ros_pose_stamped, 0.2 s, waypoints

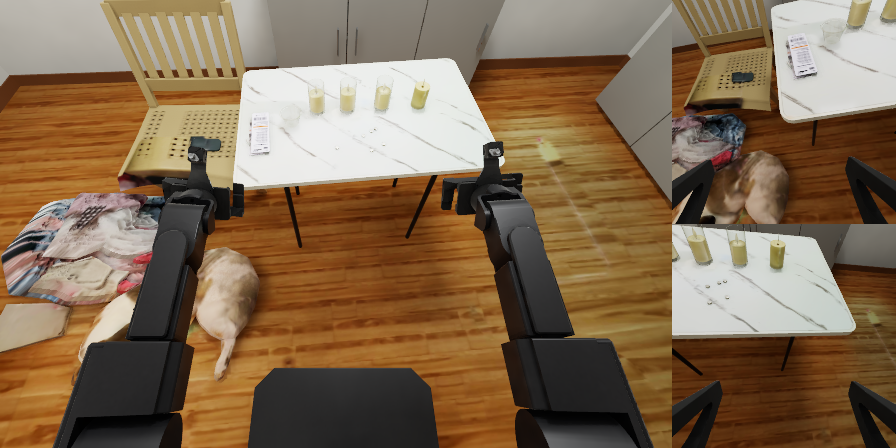R 613 -264 177, 85 -7 -53, 0 -99 12, 99. L 605 287 168, 83 12 -55, 3 -99 -17, 99. Base. Camera 217 23 686, 50 0 -87, 0 -100 0
right_pose: {position: {x: 0.6134, y: -0.2644, z: 0.1773}, orientation: {x: 0.874, y: 0.028, z: 0.483, w: 0.054}}
right_gripper: {position: 0.0992}
left_pose: {position: {x: 0.6053, y: 0.2874, z: 0.1684}, orientation: {x: -0.880, y: 0.027, z: -0.467, w: 0.081}}
left_gripper: {position: 0.0990}
base: {forward: 0.0000, left: 0.0000, turn_left: 0.000}

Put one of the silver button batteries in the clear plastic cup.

base: {forward: 0.0099, left: -0.0004, turn_left: -0.009}
